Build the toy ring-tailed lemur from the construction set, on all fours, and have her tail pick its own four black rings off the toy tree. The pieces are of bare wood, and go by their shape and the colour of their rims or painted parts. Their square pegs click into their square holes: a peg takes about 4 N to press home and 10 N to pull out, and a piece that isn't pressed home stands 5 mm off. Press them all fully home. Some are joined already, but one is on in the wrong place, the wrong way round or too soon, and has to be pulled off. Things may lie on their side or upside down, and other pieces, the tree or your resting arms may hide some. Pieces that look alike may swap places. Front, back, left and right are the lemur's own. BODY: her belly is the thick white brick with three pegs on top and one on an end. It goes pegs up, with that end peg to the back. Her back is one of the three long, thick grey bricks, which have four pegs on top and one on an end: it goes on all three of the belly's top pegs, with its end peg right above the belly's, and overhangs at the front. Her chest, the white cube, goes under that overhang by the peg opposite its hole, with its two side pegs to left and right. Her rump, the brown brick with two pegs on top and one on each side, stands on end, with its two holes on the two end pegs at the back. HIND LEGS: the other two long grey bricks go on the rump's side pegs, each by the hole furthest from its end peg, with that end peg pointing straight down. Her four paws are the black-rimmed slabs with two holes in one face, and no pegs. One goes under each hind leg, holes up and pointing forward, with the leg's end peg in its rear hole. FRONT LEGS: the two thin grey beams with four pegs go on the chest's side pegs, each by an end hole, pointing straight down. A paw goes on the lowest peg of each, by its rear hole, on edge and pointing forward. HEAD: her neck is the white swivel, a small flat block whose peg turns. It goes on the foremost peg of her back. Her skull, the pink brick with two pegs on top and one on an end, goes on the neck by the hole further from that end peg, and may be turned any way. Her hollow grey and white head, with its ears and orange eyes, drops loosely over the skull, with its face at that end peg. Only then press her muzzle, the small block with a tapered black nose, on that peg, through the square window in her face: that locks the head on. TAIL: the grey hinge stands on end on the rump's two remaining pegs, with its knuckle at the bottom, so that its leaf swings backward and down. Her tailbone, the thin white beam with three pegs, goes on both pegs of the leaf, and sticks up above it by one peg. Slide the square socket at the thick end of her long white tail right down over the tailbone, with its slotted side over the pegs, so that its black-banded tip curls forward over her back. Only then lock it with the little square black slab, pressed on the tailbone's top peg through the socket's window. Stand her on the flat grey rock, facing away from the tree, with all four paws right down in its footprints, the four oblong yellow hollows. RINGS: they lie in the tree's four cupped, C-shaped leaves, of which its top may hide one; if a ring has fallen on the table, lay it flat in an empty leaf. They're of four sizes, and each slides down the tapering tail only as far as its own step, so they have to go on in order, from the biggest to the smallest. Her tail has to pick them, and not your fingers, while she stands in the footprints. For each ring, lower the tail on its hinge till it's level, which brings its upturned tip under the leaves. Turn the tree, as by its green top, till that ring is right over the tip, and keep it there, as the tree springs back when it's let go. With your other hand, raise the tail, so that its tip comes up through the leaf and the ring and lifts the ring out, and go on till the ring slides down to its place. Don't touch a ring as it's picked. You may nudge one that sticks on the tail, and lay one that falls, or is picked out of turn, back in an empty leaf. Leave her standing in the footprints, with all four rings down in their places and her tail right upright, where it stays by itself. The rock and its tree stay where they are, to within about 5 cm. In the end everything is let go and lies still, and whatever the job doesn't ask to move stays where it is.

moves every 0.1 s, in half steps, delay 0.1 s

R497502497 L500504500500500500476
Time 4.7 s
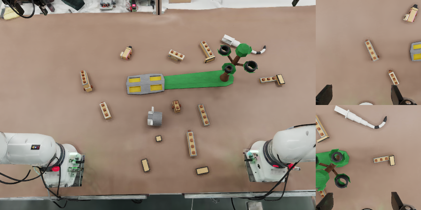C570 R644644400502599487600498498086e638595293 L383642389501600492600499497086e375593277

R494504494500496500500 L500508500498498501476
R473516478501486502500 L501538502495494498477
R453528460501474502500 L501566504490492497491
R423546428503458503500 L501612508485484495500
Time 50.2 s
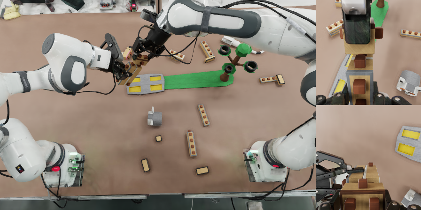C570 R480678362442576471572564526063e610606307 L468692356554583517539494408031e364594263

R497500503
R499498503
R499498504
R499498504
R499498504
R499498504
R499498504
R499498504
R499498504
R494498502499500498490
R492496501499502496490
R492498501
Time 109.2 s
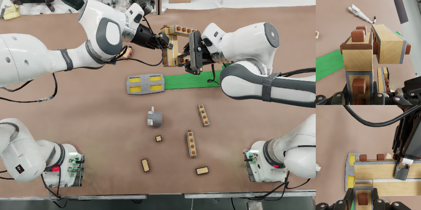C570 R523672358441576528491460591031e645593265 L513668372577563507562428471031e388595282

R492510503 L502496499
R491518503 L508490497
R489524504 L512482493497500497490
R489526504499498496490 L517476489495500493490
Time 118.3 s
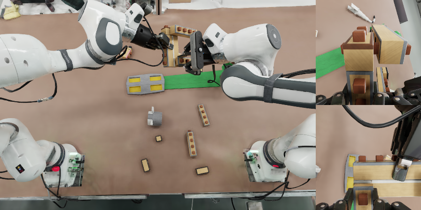C570 R523671357440575528492459591031e646593264 L513668371577563507562427472031e388595282

L499508509
L499508509
R501498497 L499508509
R502498495499502498490 L498508507
R503498497 L498508507
R504498499 L498508505
R506496504 L497506503
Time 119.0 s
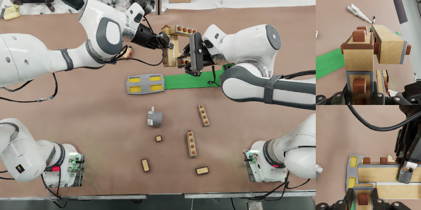C570 R523671356440575527490459591031e646593264 L513668372577563507562427472031e389595282

R507496508 L497508503
R508496510 L496508501
R508496510 L496508501
R507496508 L496508501
R505496507 L496508501
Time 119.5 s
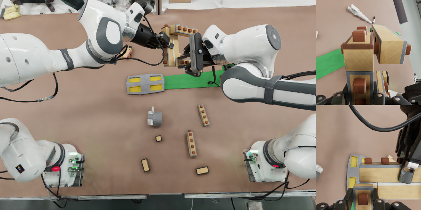C570 R523671356440575528491460591031e646593264 L514668372577563507562427472031e389595282

R504498505 L496508501
R501498504 L498506501
R501500504 L498506501
hold
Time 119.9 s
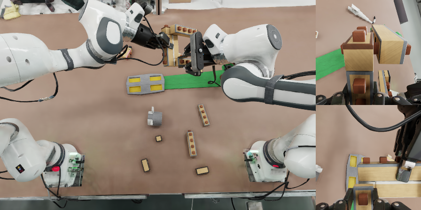C570 R523671356440575528492460591031e646593263 L513668372577563507562427471031e389595282

hold
hold
hold
R501502508
R500506513
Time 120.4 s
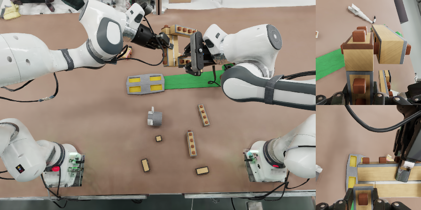C570 R523671356441575528492460591031e646593263 L513669372577563507562427471031e389595282

R500506511
R497506510
R497506510
R497506510
R497506510
R497506510
R496506508
R496506508
R496504508
R495504508
R495504508
R495504508
R495504508
R495504508
R495504508
R494504506
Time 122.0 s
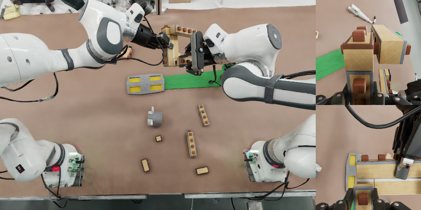C570 R524671357441576528493460591031e646593264 L513669372577563507562427471031e389595282

R493502505
R492498503
R492496503
R492496503
